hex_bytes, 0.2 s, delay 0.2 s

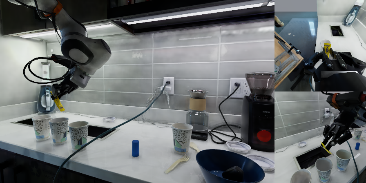R -376 97 711, -74 62 26, 34 1 94, 23. Camera 327, 0 10 99, 100 0 0

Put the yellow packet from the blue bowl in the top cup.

8008057FE7F98037FAFF9
